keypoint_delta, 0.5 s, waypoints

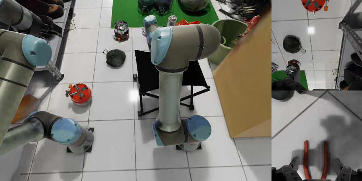R 130 907 740, 19 97 -18, -71 1 -71, 73. L -390 498 558, 2 86 50, -100 2 2, 88. Camera 928, -2 88 48, 100 2 0

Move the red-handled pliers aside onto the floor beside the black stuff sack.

R502508498497501496503501503
